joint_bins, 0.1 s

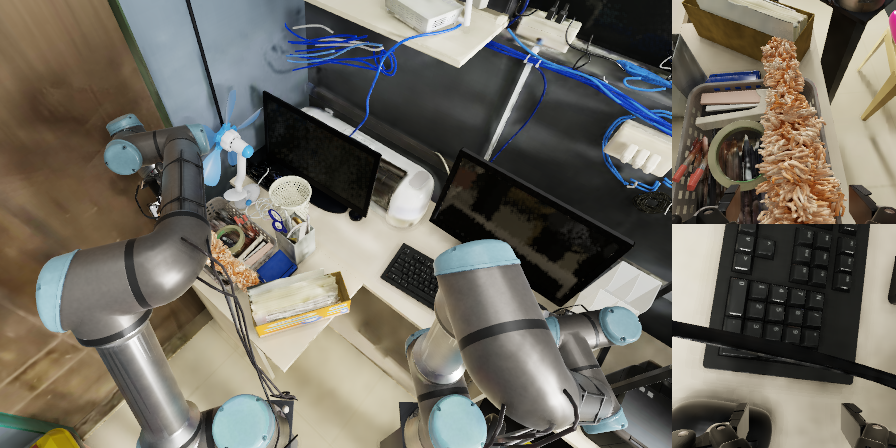R joints 8 -94 140 -141 -79 35, 236 -551 58, 21 -5 -98, 88 -43 21, 76. L joints 108 -61 73 -78 -103 -25, 527 463 180, -31 -33 -89, -72 70 -1, 88. Camera -97 48 1086, 57 -1 -82, 1 -100 2

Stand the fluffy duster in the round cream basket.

128 128 128 128 128 128 224 128 128 128 128 128 128 255
